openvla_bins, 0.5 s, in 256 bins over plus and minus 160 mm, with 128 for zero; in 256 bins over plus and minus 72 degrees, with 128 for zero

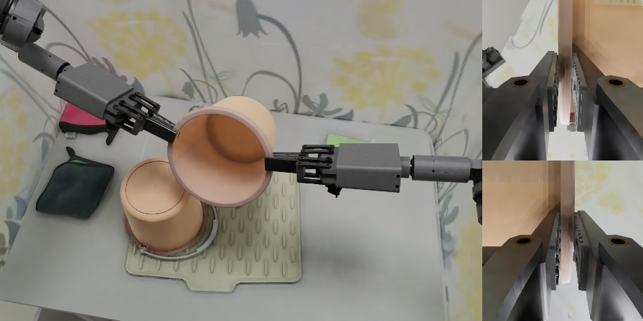R 58 2 711, -96 -4 27, -26 43 -86, 9. L -126 -51 741, 87 49 -2, 26 -43 87, 9. Camera 941, 0 -50 -87

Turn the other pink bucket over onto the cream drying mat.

145 85 159 212 152 114 0 146 84 160 213 152 115 0
